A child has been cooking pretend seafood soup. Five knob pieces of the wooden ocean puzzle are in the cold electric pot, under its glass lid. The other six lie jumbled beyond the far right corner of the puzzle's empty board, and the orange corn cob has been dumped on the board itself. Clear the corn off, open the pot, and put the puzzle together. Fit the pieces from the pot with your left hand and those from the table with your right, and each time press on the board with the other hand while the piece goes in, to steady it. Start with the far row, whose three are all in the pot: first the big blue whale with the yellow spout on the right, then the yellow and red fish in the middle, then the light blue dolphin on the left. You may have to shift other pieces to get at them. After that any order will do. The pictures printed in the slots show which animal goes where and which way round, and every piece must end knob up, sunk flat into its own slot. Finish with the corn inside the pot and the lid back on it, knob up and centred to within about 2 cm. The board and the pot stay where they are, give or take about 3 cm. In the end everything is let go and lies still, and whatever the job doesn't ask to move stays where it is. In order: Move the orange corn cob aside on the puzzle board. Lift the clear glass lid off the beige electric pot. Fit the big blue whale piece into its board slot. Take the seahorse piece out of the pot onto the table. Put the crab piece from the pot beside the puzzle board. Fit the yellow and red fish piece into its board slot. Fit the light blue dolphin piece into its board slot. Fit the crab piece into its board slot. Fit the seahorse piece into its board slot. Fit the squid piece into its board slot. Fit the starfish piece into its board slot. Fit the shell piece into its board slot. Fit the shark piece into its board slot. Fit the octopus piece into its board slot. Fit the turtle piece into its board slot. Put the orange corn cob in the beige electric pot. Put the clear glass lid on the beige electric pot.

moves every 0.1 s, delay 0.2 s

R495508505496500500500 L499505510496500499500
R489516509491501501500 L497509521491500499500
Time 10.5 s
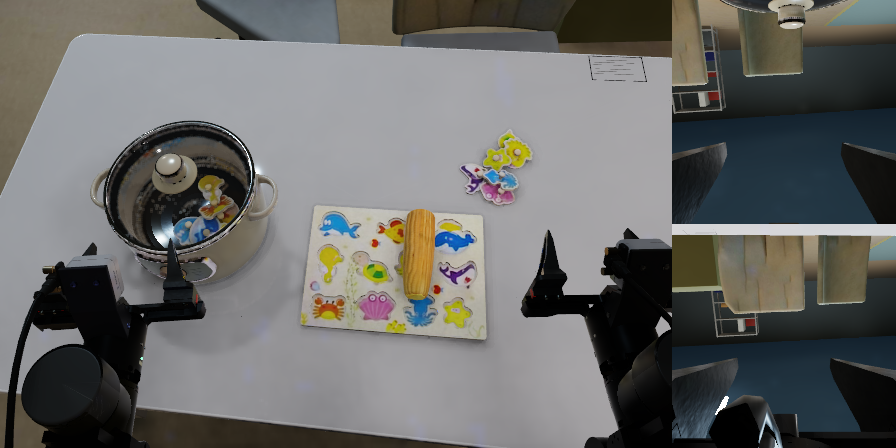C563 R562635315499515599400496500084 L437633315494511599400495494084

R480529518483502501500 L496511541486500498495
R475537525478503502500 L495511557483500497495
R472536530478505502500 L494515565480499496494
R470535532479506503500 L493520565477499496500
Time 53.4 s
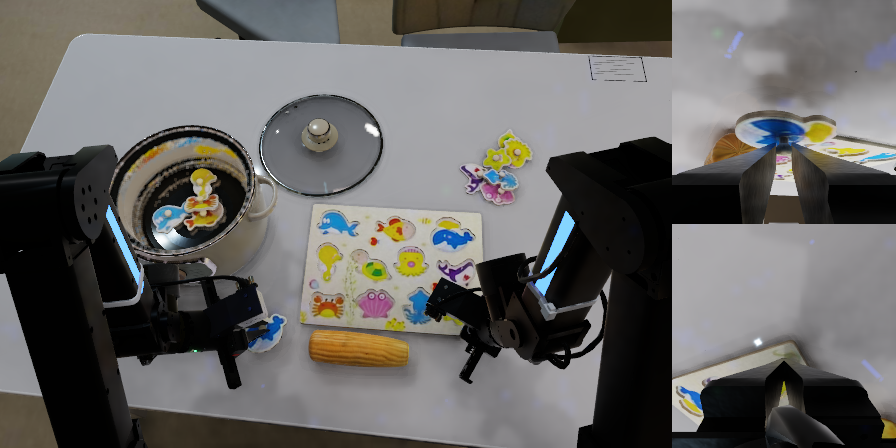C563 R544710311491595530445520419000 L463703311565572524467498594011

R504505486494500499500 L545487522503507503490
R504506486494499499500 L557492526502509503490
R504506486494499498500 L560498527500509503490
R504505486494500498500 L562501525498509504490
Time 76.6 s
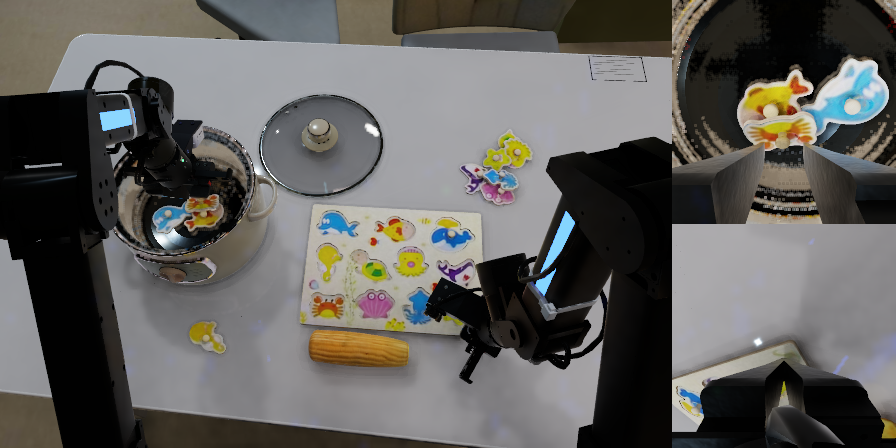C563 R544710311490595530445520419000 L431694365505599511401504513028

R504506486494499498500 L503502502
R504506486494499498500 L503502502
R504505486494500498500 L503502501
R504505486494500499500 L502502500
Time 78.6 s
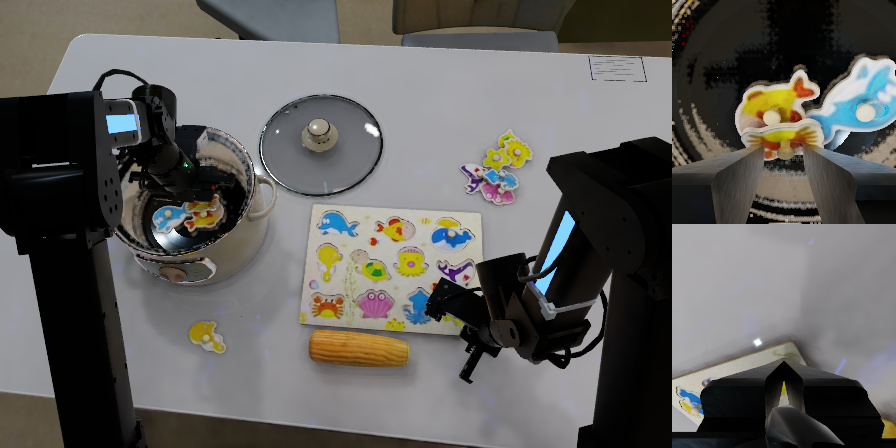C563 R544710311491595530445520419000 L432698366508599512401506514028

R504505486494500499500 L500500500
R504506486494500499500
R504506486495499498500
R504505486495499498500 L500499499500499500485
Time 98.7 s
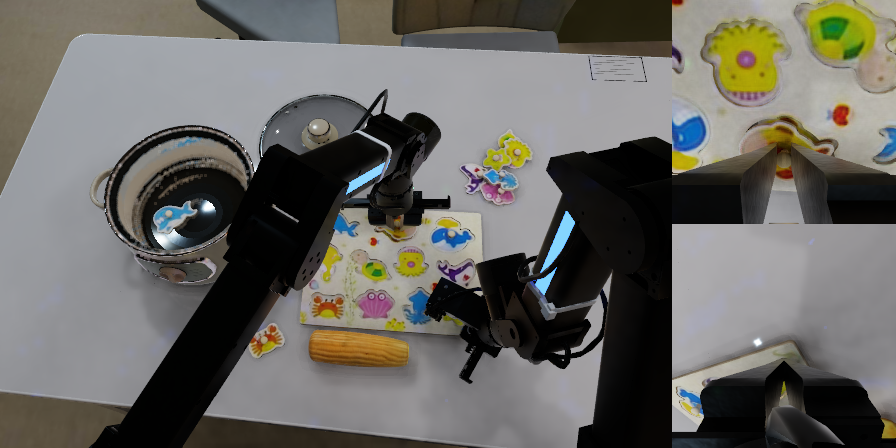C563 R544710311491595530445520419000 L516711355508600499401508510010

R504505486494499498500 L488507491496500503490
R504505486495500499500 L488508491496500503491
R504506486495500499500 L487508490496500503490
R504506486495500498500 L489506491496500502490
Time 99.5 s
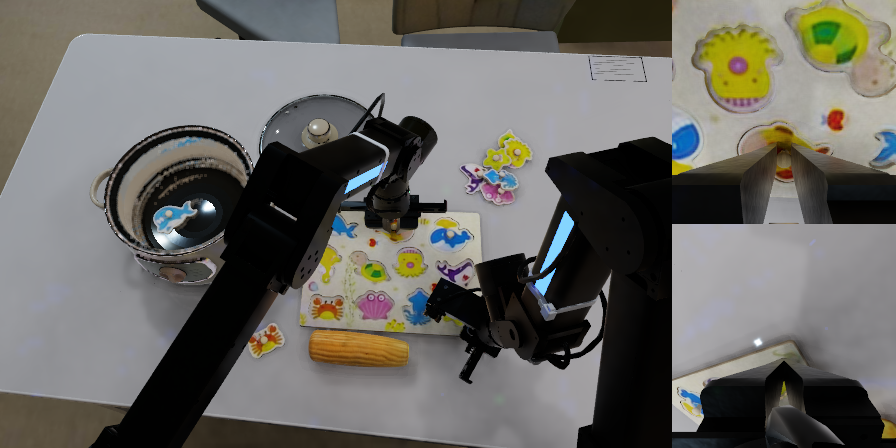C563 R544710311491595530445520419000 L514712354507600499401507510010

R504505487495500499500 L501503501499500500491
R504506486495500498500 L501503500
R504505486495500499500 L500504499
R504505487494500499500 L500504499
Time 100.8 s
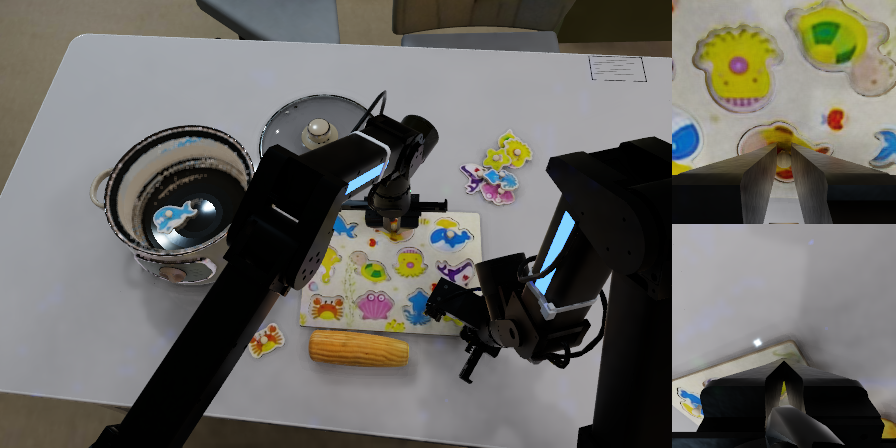C563 R544710311491595529445520419000 L514711354506600497401506510010

R504505486494500499500 L500500500500500500508
R504505487494500499500 L499499500500500500510
R504506486494500498500 L498498500500499500505
R504506486495499498500 L498493501500499500508
R504505486495499498500 L497488502500499500505
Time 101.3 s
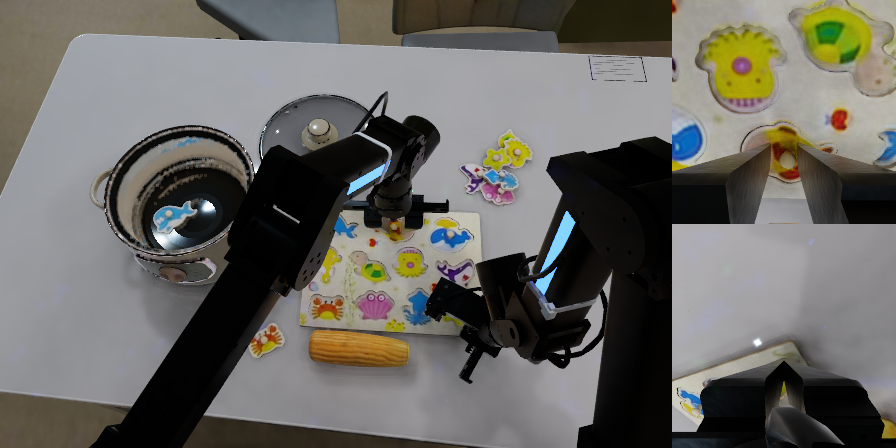C563 R544710311491595529445519419000 L515712354507600498401507511021

R504505487495500499500 L497482502500499501505
R504505486494500498500 L500475504
R504506486494499498500 L501471506502503497500
R504506486494499498500 L498470506502505497500
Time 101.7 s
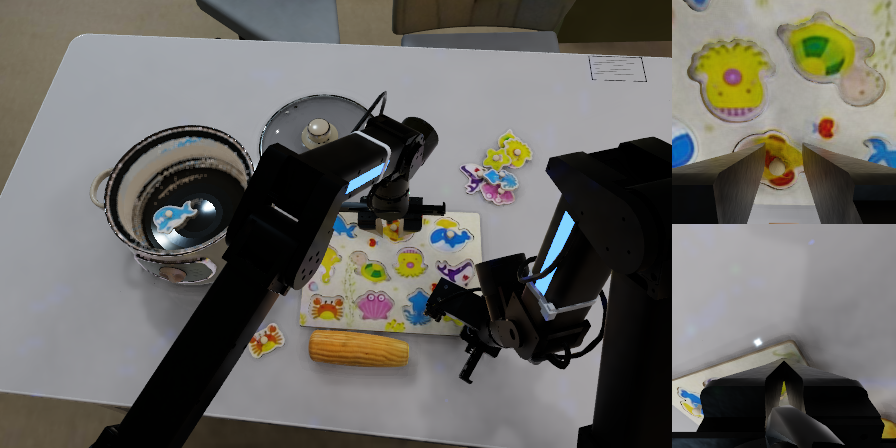C563 R544710311491595530445520419000 L512710352503600496401503510027

R504505486495500499500 L479464508502516497500
R504505487495500499500 L462456509502527497500
R504505486494499499500 L450451513503535496500
R504505486494499498500 L446452513504540496500
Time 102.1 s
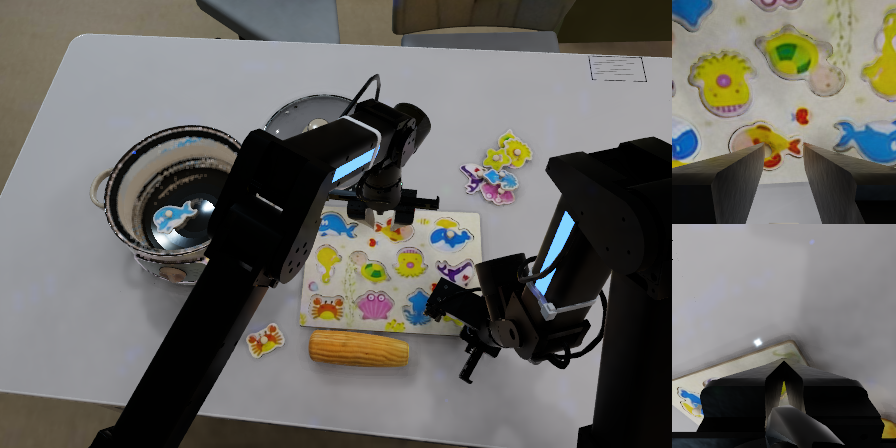C563 R544710311491595530445520419000 L506701352502600495403503522028

R504506486494500498500 L446454510504543496500
R504506486494500498500 L446454510503544496500
R504505486495499498500 L444457509503541497500
R504505486495499498500 L442461506503538497500
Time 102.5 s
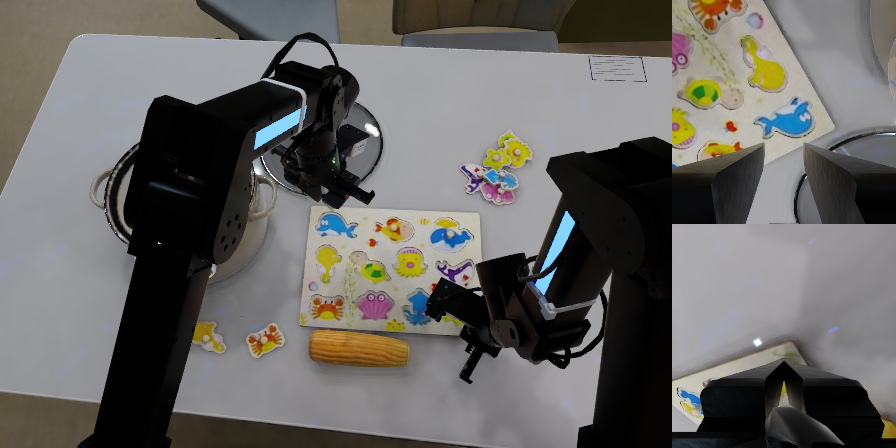C563 R544710311491595529445520419000 L481683356502600496427504569028

R504505486495500498500 L439471504503531498500
R504505486494500498500 L436479504503525499500
R504505486494500499500 L435486503503521500500
R504506486494500499500 L435488504503520500500
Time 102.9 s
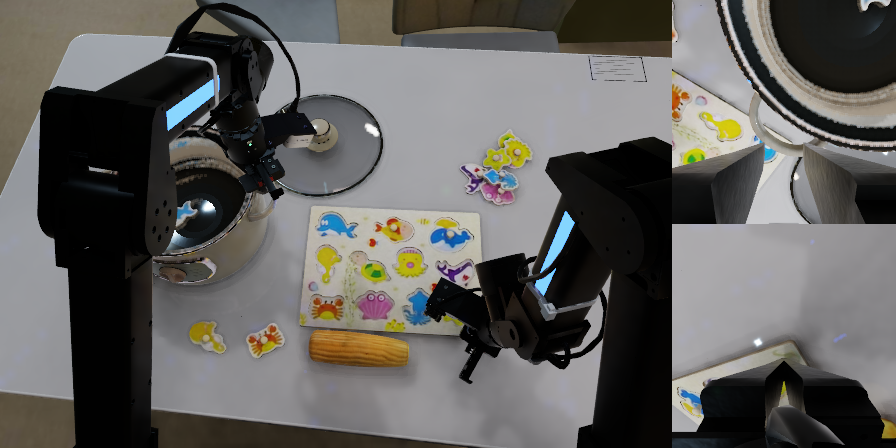C563 R544710311491595530445520419000 L455674358501600497458503591028

R504506486494499499500 L441502506503515500500
R504505486495499498500 L447516507503511500500
R504505487495500498500 L456533509503507500500
R504505486494500498500 L460542510504504500500
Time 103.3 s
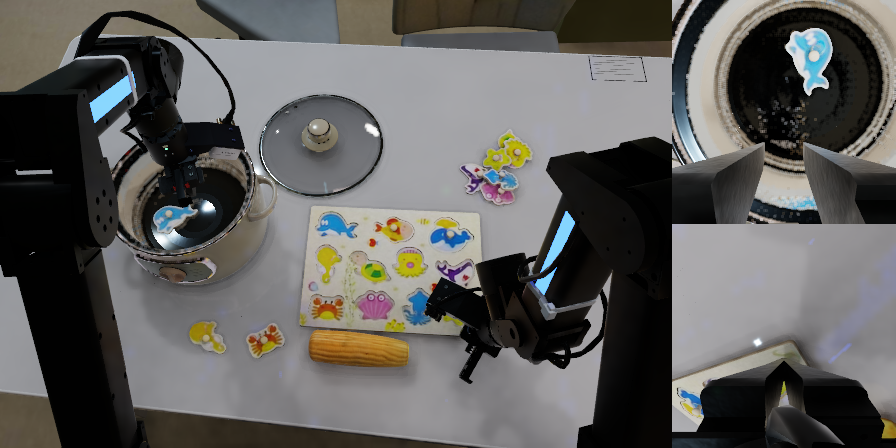C563 R544710311490595530445520419000 L430677357497600497474502596028

R504505486494499498500 L474539510504503500500
R504506486494499498500 L485532509504502499500
R504506486495500499500 L498519509504502498500
R504505486495500499500 L502511508504501497500
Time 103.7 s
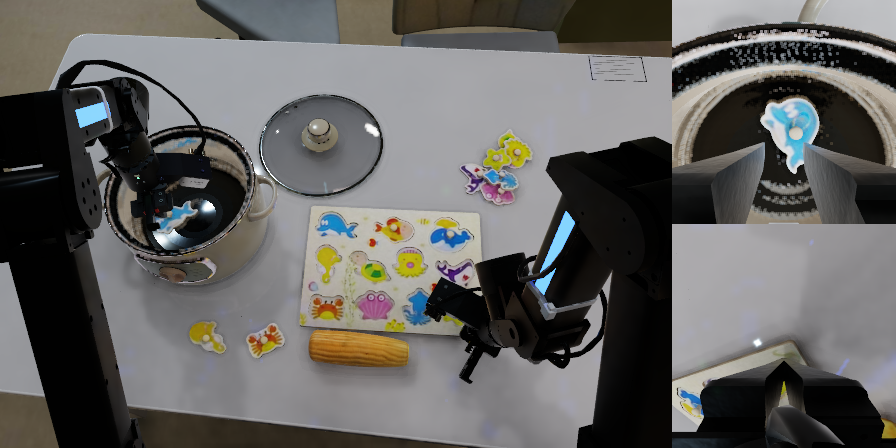C563 R544710311491595529445520419000 L417694358494600497476501597028

R504505487495500499500 L503502508503501497500
R504505486494499498500 L503498507503501497500
R504505486494499498500 L503495506503500497500
R504506486494500498500 L504494506502500497500
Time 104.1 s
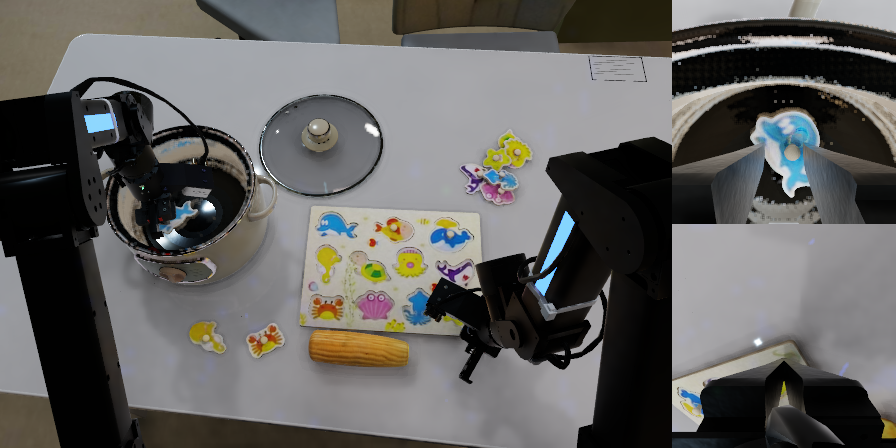C563 R544710311491595530445520419000 L417698358494600498477500597028

R504506486494500498500 L504494506502500497500
R504505486495499498500 L504494505502500497500
R504505486495499499500 L503496503502500497500
R504505486494499499500 L502496503
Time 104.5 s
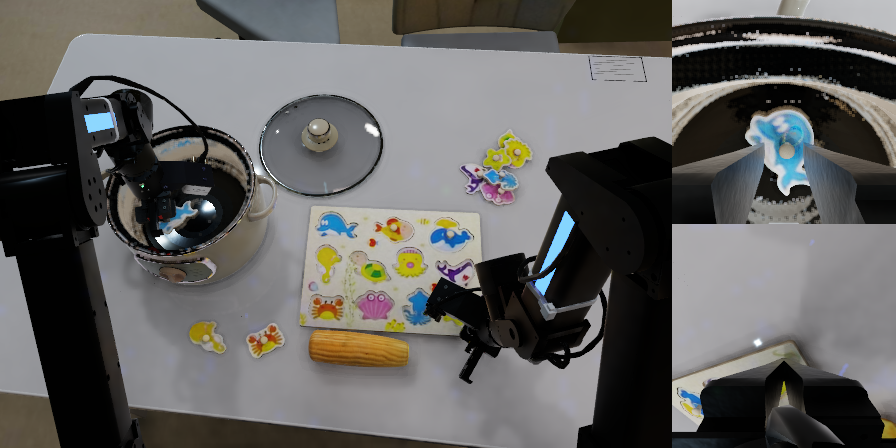C563 R544710311491595530445520419000 L417698359494600499477499597028

R504505486494500499500 L501497503
R504506486494500498500 L501498502
R504506486494500498500
R504505486495499498500
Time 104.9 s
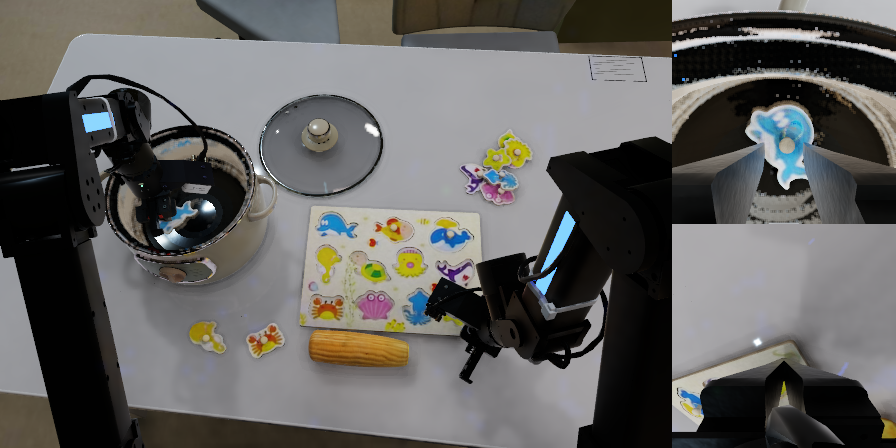C563 R544710311490595529445519419000 L418697360496600500477499597028

R504505486495499498500
R504505486494500498500
R504506486494500498500
R504506486494499498500
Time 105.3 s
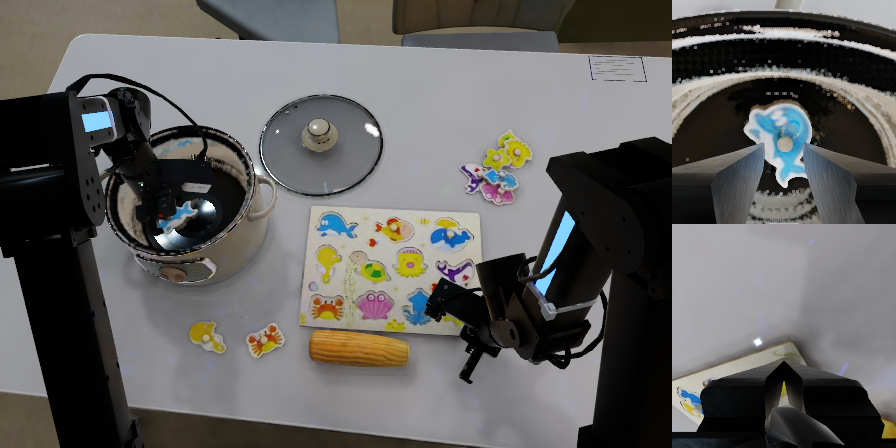C563 R544710311491595530445520419000 L418697360497600501477499597028

R504505487495499498500
R504505487495500498500
R504505486495500499500 L500503500
R504505486495499499500 L500506500500501499500
R504505486494499499500 L500507499
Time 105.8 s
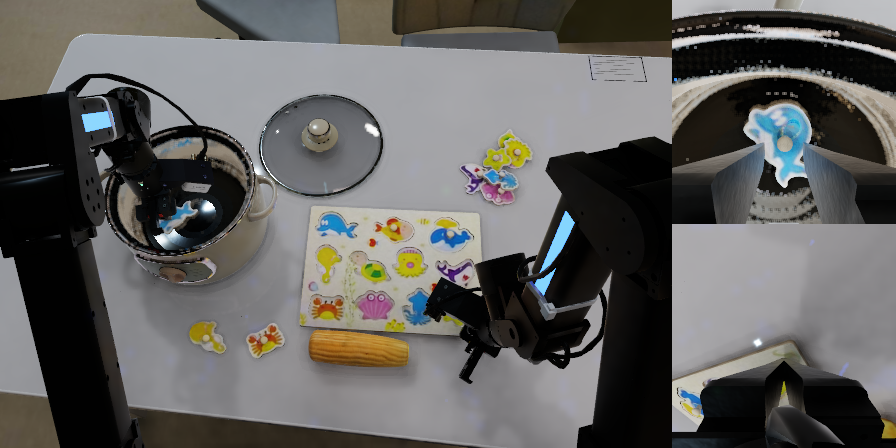C563 R544710311491595530445520419000 L418697360497600501477499597028

R504506486494500498500 L500509498
R504506486494500498500 L499511498
R504505486494499498500 L499511498
R504505486494499498500 L499510498
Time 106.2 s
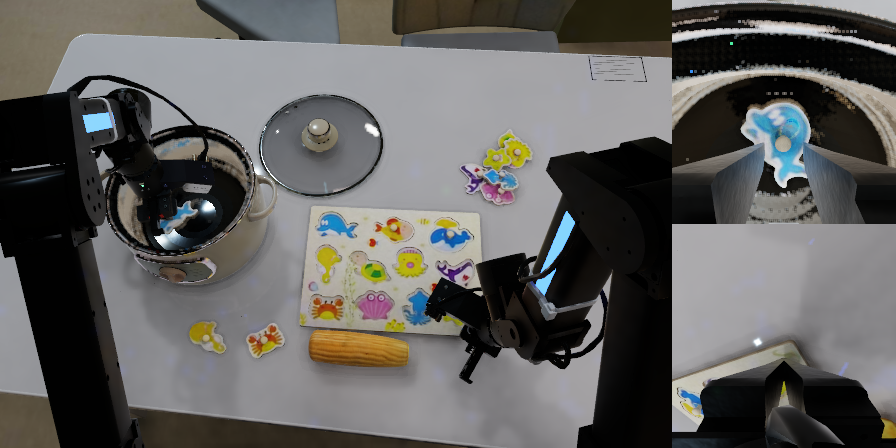C563 R544710311490595530445520419000 L418698360497600501478498598028

R504505486494500498500 L499510499
R504505486495500498500 L499511498
R504506486495500498500 L500511498
R504506486495499499500 L500513498
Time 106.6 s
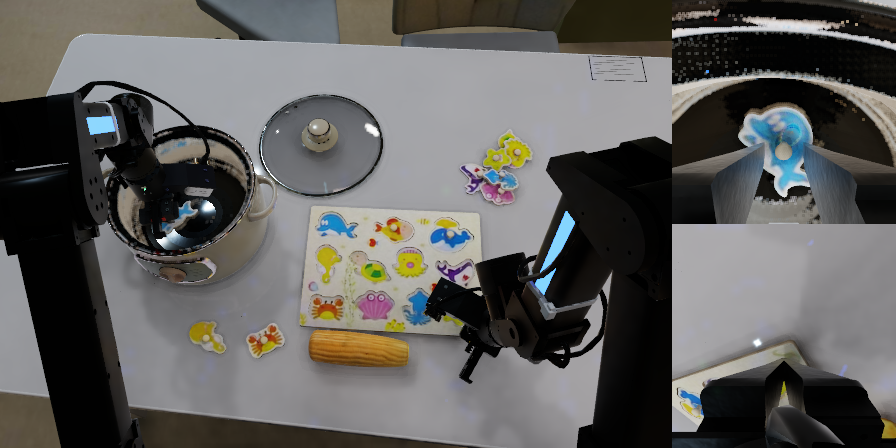C563 R544710311491595529445520419000 L418700360497600501478498598028

R504505487494500499500 L500500500
R504505487494500499500 L500500500
R504506486494500498500 L500502498
R504505486495499498500 L500503498
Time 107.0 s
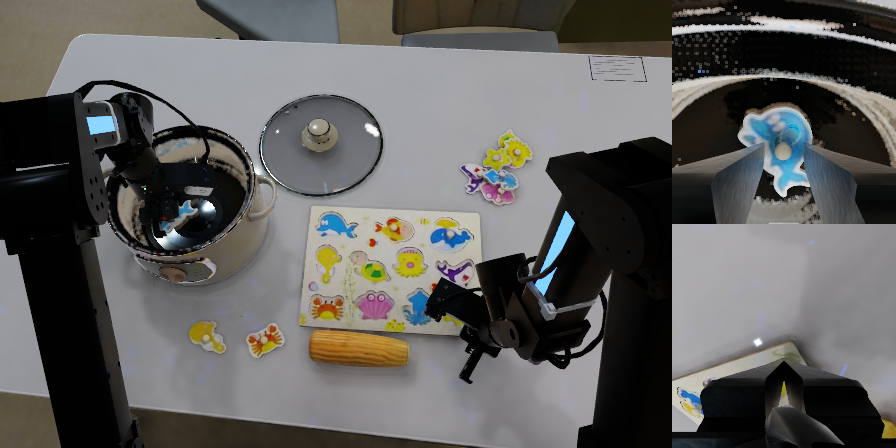C563 R544710311491595529445520419000 L418700361497600502478497598028

R504505487495500498500 L500502497499500500485
R504505486495500499500 L500501497499500500485
R504505486494500499500 L500501497499500500478
R504506486494499499500 L500500499500500500485
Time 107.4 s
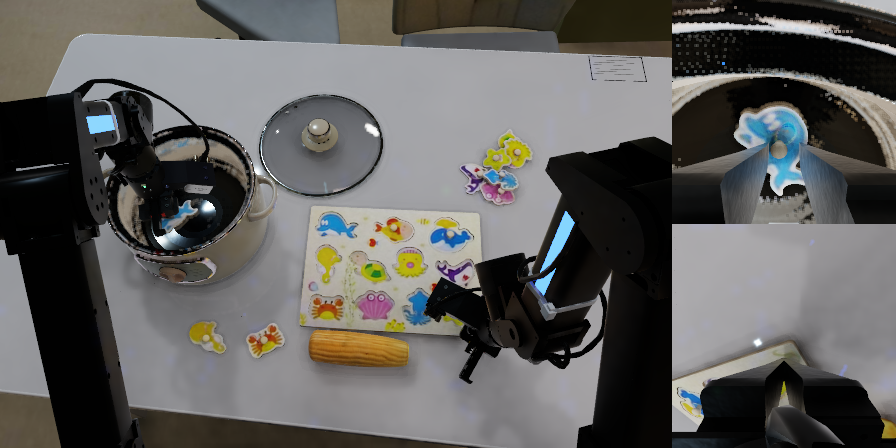C563 R544710311491595530445520419000 L418700361497600502478497598019

R504506486494499498500 L500500499500500500490
R504505486495500498500 L500500499500500500490
R504505487495500498500 L500500499500500500490
R504505486494499498500 L500496499
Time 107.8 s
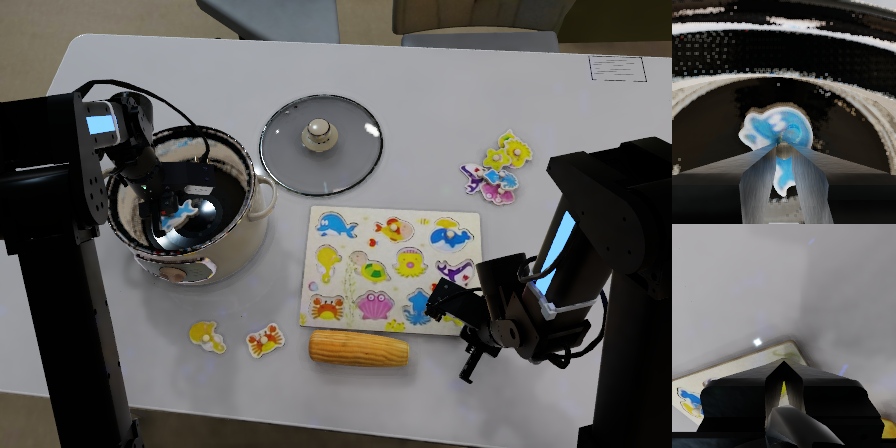C563 R544710311490595530445520419000 L418700361498600502478498598011

R504505486494499498500 L500492499
R504506486494500498500 L500484500
R504506486495500499500 L500479500
R504505486495500499500 L499475499
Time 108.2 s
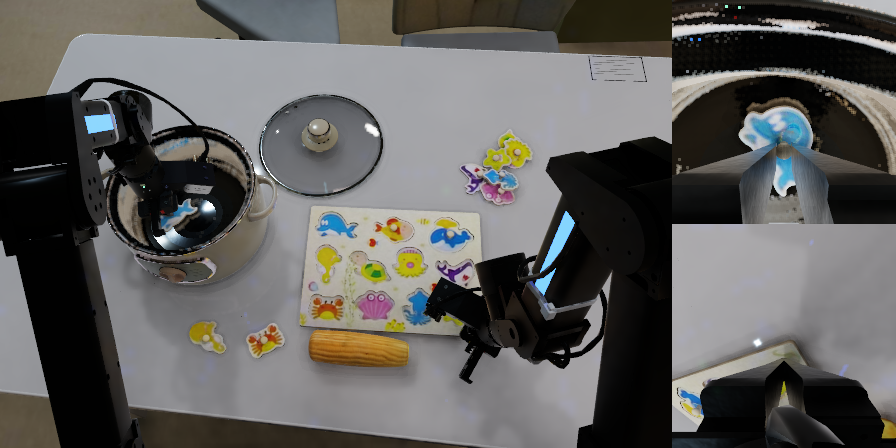C563 R544710311491595529445520419000 L418698361497600502478497598011

R504505487495500499500 L499474499
R504505486494499498500 L499484499
R504505486494499498500 L499494499
R504506486494500498500 L499500498
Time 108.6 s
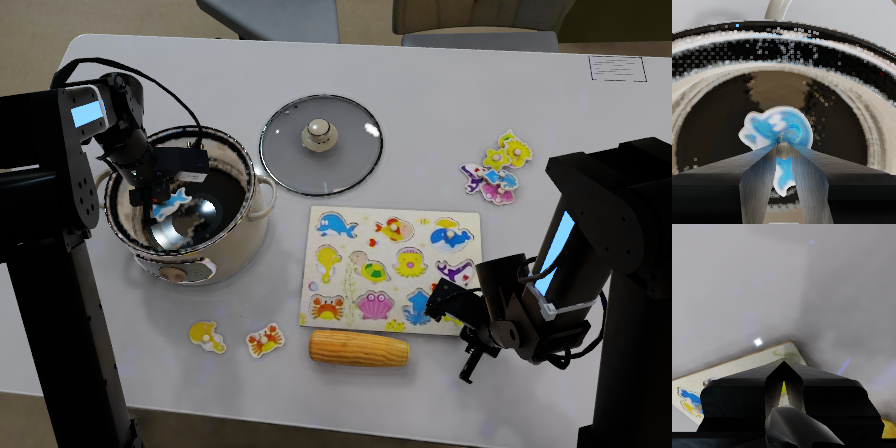C563 R544710311491595530445520419000 L418689361497600503479497598011

R504506486494500498500
R504505486494499498500
R504505486494499499500
R504506486494500499500
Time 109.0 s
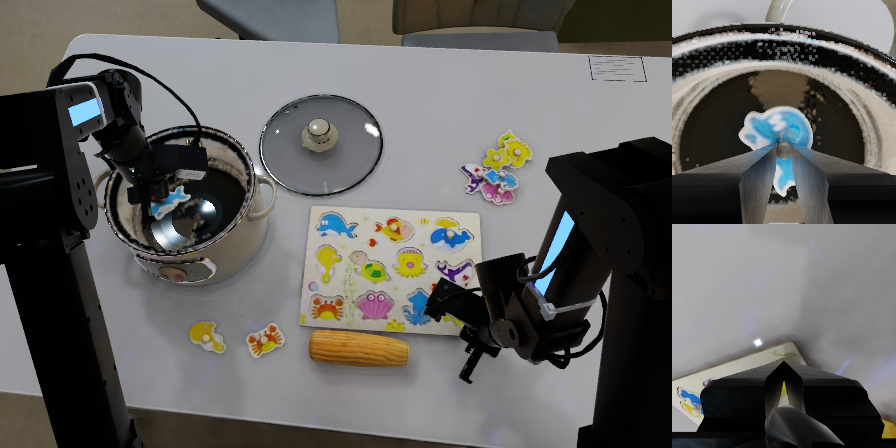C563 R544710311491595530445520419000 L418688361497600502479497598011

R504505486495500499500
R504505486495500498500
R504505486495499498500
R504506486494499498500
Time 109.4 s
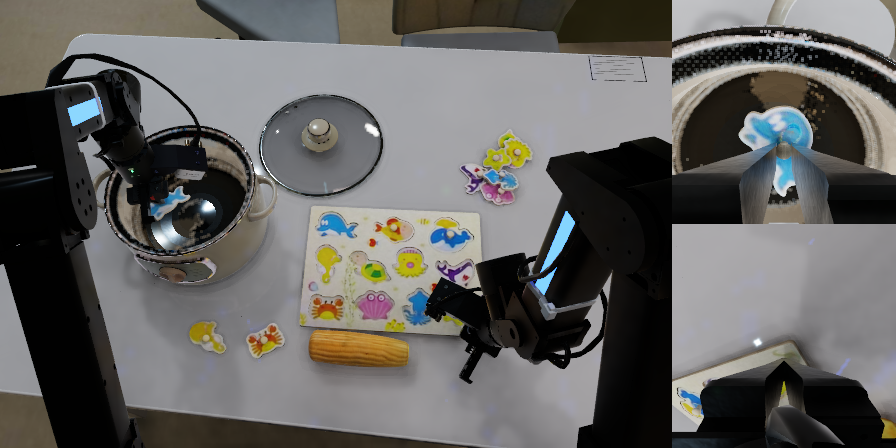C563 R544710311491595530445520419000 L418688361497600502478497598011

R504506486494500498500
R504505486494500499500
R504505486494499499500 L501492500
R504505486494499499500 L501484500
R504506486494500498500 L507464499500504500490
R504506486495500498500 L514450499500507500490
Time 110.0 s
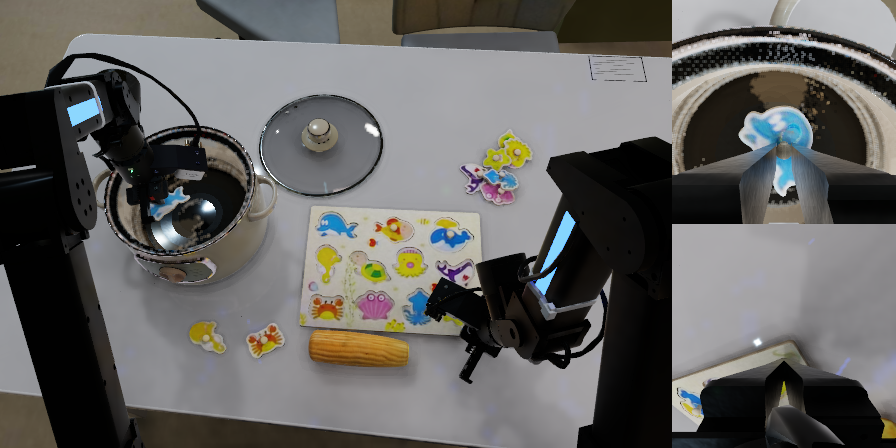C563 R544710311490595529445519419000 L418686360498600501478498598011

R504505486495499498500 L532453496500512500490
R504505487495499498500 L546464493499515500490
R504505486494500498500 L560482491498516500490
R504505486494500498500 L568493491499516500490
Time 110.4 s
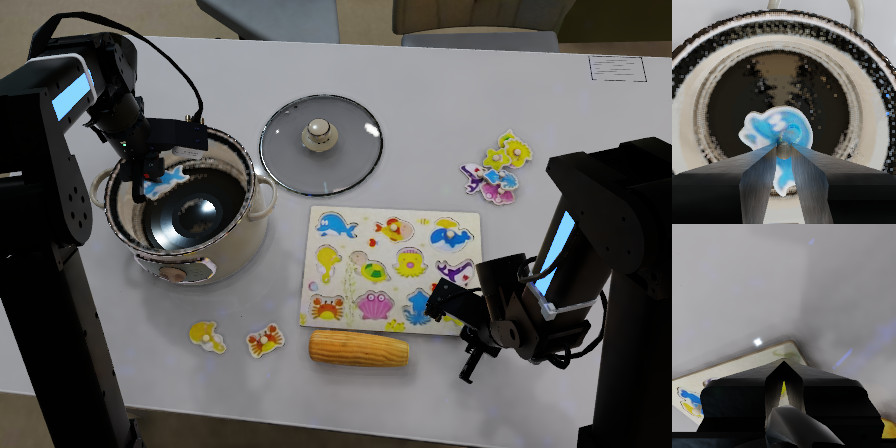C563 R544710311491595530445520419000 L427669360498600503491497600011

R504506486494499498500 L570499492499515501490
R504506486494499499500 L568498494500514501490
R504505486495500499500 L566499493500513501490
R504505486495500498500 L564501490500513501490
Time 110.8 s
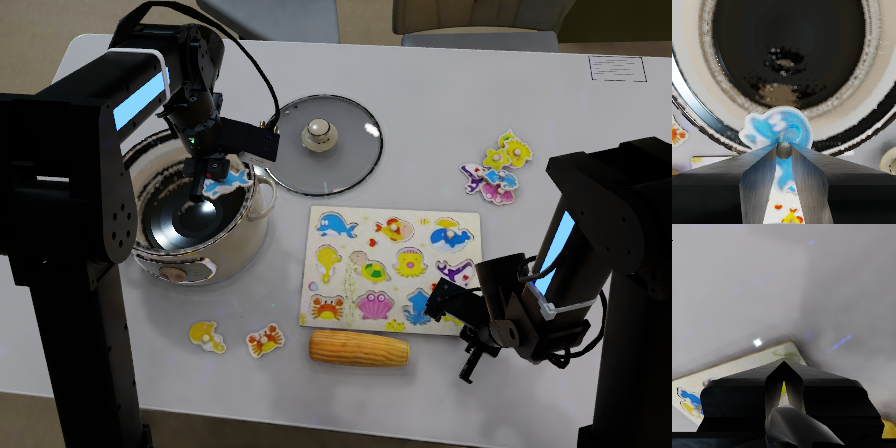C563 R544710311491595529445520419000 L452668357499600501512499599011

R504505486494500498500 L551517483500514501490
R504506486494499498500 L540531476500514501490
R504506486494499499500 L528545490500514500490
R504505486495500499500 L525552506502515499490
